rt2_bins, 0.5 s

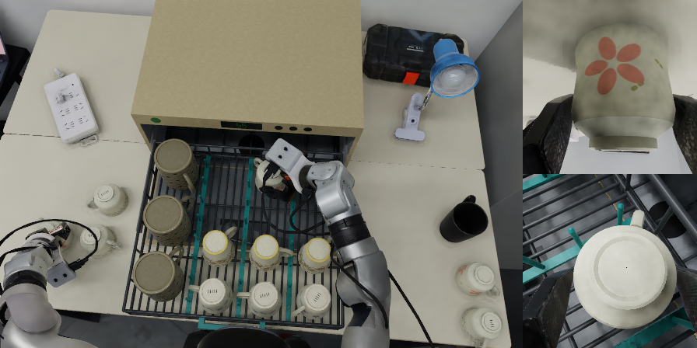R 435 -18 130, 31 63 -71, 89 -46 -2, 73. L 297 461 36, 48 33 -82, -56 83 1, 63. Camera 78 -20 958, 40 3 -92, 7 -100 0

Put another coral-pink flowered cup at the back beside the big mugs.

0 128 128 132 128 128 128 31 127 128 132 128 128 127 112
